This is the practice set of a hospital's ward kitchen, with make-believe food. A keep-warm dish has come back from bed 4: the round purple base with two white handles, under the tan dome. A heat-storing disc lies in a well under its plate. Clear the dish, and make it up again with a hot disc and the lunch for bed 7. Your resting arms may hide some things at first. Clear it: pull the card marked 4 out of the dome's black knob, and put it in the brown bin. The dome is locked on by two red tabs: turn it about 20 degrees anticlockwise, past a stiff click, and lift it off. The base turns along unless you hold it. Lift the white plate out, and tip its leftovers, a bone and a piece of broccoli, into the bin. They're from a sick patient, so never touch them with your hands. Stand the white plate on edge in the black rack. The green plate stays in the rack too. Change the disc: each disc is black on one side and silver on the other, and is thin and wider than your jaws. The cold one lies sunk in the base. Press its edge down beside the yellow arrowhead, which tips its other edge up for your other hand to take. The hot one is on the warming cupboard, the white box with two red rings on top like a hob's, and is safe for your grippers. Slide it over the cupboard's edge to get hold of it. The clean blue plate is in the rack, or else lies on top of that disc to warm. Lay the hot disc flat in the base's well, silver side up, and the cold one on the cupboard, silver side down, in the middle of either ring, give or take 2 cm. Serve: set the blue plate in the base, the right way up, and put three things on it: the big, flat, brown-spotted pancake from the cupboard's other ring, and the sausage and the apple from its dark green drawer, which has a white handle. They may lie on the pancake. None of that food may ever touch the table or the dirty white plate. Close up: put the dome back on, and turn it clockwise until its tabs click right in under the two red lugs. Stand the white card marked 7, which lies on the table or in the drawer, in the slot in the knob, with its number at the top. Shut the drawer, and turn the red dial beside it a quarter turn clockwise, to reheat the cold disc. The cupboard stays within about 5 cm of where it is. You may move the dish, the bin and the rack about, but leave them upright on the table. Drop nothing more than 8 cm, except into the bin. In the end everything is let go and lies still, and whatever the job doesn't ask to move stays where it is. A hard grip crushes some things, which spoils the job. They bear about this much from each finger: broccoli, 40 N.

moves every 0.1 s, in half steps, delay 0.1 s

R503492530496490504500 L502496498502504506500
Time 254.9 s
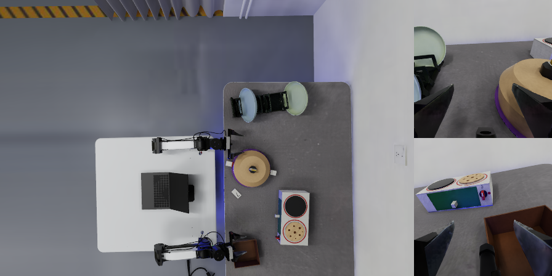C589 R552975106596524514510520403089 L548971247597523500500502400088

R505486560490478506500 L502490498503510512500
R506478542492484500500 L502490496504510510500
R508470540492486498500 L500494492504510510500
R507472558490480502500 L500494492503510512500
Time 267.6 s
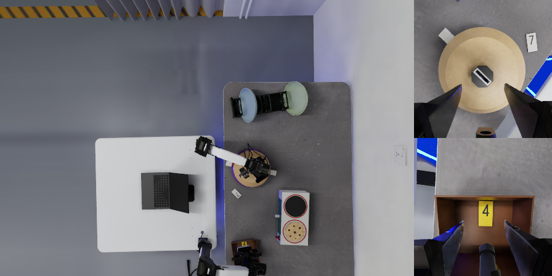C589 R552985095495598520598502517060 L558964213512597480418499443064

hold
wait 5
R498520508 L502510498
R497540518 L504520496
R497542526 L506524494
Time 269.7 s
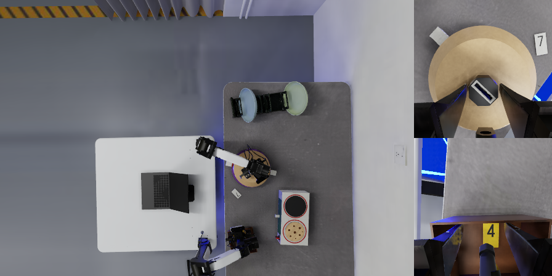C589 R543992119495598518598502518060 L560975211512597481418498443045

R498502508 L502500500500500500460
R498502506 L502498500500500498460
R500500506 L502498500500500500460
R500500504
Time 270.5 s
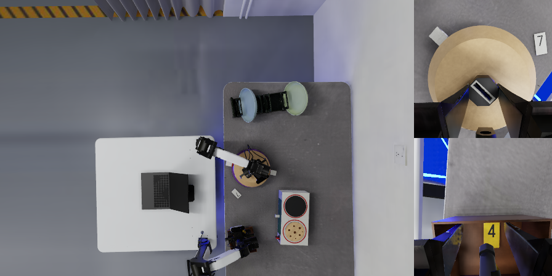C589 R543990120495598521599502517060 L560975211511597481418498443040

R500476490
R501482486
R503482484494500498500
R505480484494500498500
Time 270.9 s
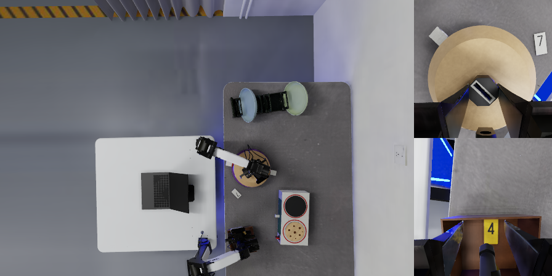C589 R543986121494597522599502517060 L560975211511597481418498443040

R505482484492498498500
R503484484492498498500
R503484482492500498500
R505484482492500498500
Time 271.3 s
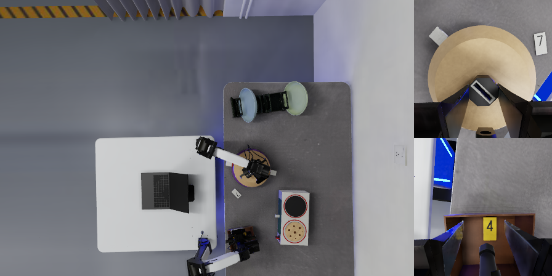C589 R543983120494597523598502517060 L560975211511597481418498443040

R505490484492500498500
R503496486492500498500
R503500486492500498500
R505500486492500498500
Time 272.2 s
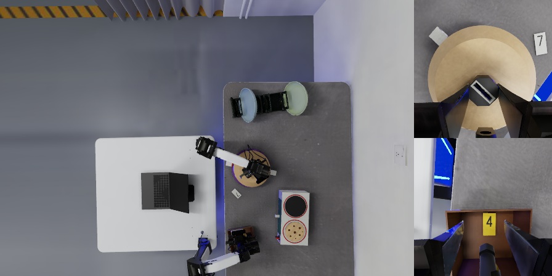C589 R543981119495598521599501517060 L560975211511597481418498443040

hold
hold
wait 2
R499494530504508500500 L500500500500490498490
R495486560508516500500 L500500500500480498490
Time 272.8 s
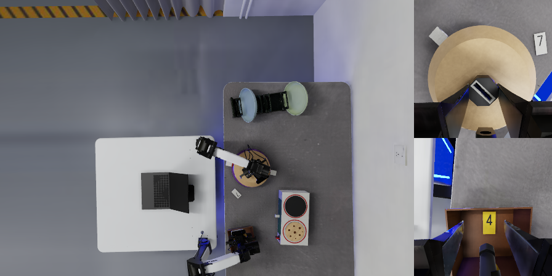C589 R543981119495598520599502517060 L560975211511597481418498442040

R497486558508518500500 L502500502500478500490
R495486562512524501500 L502500502500476500490
R491488570512526501500 L502500502500472500490
R489486580516528501500 L500500502500470500490
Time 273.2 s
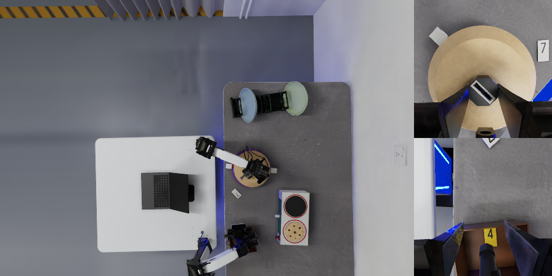C589 R541979131498597524600501506060 L561975211514597482427498432040

R485490579516530501496 L498500502500468500490
R481492579516532499500 L498500504500466500490
R483496569516530499500 L500500504500470500490
R485500567516532497500 L500500504500468500490
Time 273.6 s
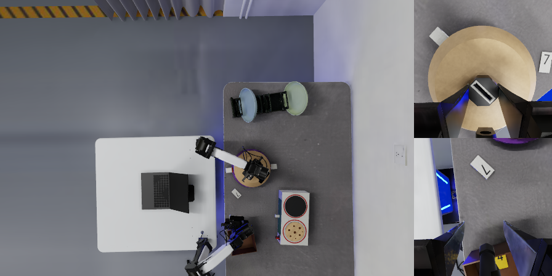C589 R537977145503594533599501490057 L561975210517597485440498420040

R483502571516532495500 L498500504500464500490
R487500560514528497500 L498500504500468500490
R489502560516532495500 L498500504500468500490
R485506567518536493500 L500500504500462500490
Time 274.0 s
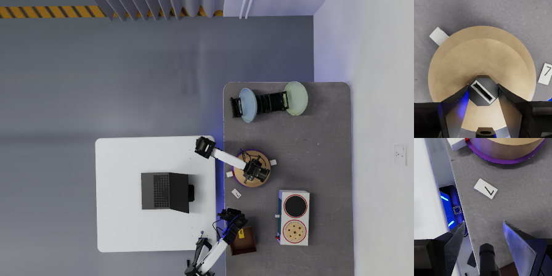C589 R533978155510592538597500476056 L561975210520597488454498411040

R492502552514528495500 L498500504500470500490
R498502552516530493500 L498500504502468500490
R493508560519534489500 L498500504502462500490
R493512570523538489500 L498500504500458500490
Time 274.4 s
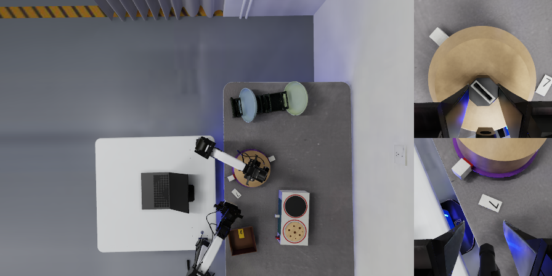C589 R530979165520588543592499460056 L562975210522597492472499404040

R501512564525540487500 L500500506500460500490
R506504542518528491500 L500500506502472502490
R509504534516526491500 L498500504502482502490
R511504534517526489500 L496500504502486500490
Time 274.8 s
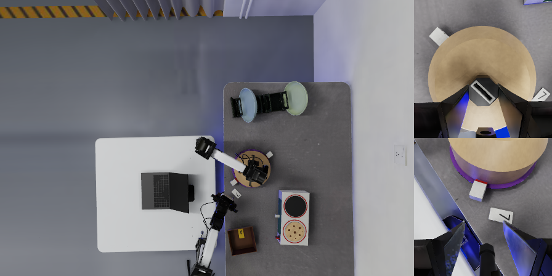C589 R528982175534582546582498443056 L562975210523597496492498400040

R509508534517524489500 L496500506502486500490
R509502522514518493500 L496500506502490500490
R511500521512516493500 L498502506502494500490
R511502519510516492500 L498502506
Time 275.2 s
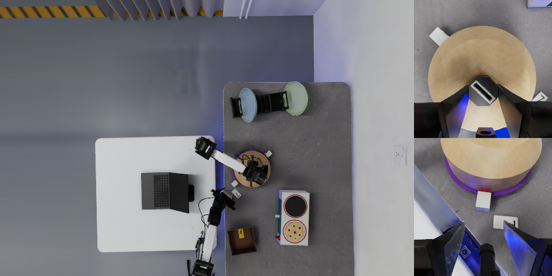C589 R528985180542577547576499435056 L562975210523597497496498400040

R509504516510516492500 L498500506
R509502516510514492500 L498500506
R509502516510514492500 L498502506
R511502517510514492500 L496502506
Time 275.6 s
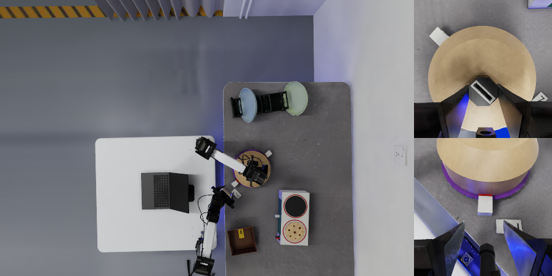C589 R529986182547575547571499430056 L562975210523597497497498400040

R510500510508512494500 L498502504
R508498506506508496500 L498500504
R506496502504504496500 L498500504
R506496502504504496500 L498502504
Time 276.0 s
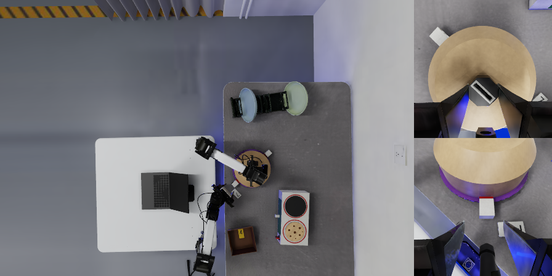C589 R529987183550573546568500427056 L562975210523597498498498400040

R506496502504504496500
R504496502504502496500
R502498502
hold
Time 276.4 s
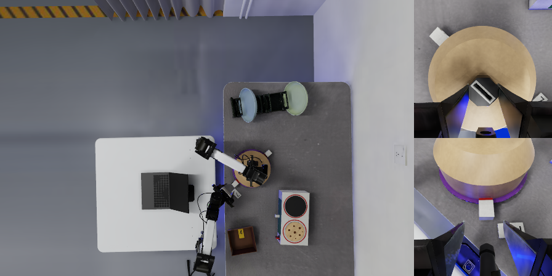C589 R530987184551572547568500426056 L562975210523597498498498400040

hold
hold
hold
R514514507
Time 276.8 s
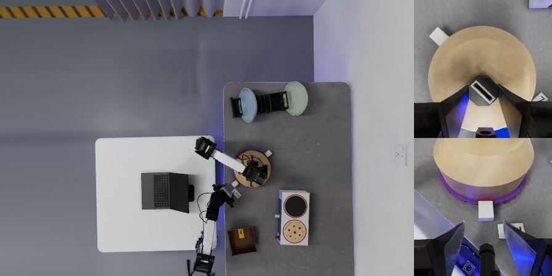C589 R530987184552571547567500426056 L562975210523597498497498400040

R524526511500498500500
R523528513
R515520517500494500500
R511516517502494500500
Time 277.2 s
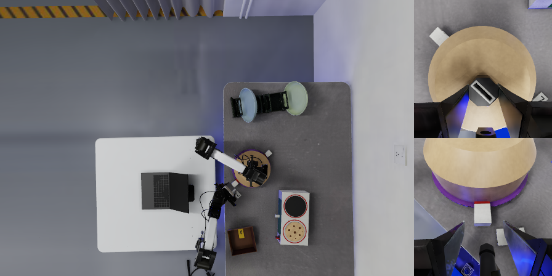C589 R534991185552571547567499426056 L562975210523597498497498400040

R509514514
R507512512
R506512510
R506512510
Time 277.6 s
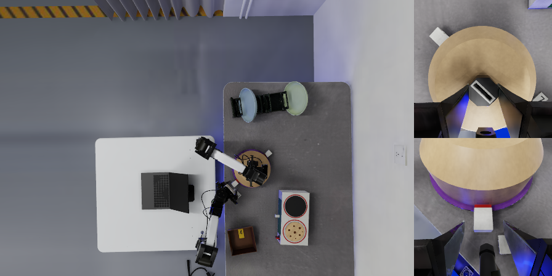C589 R536994187552571548568499427056 L562975210523597498497498400040

R508510510
R507508512
R504502510502498502460
R500498508500498502460
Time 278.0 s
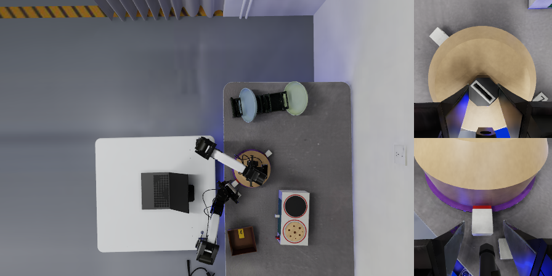C589 R537996188552571548568499427049 L562975210523597498497498400040

R500498506500498502460
R502500504500498502473
R500498504500498500473
R500498502500498500473
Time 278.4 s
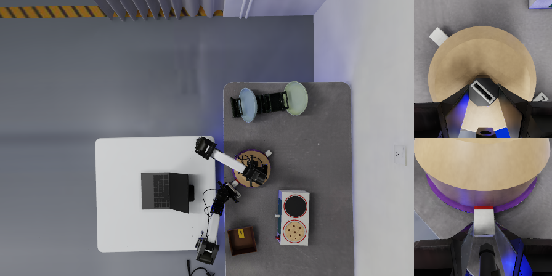C589 R537996188551571548569500427028 L562975211523597498497499400040

R500498502
R500500502
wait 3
L498498500500488502490
L498498500500476502490
L500500500500462500490
L502500500498454498490
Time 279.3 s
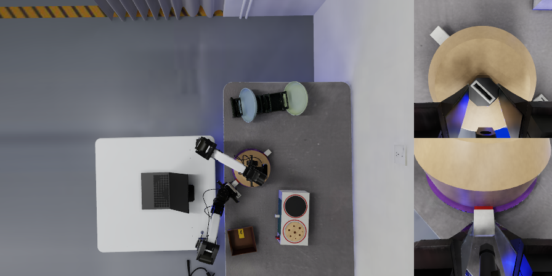C589 R537996189550572549570500428028 L562975211522597501507499400040

L502500500498452498490
L502500500498454498490
L504500498498464498490
L504500498498472498490
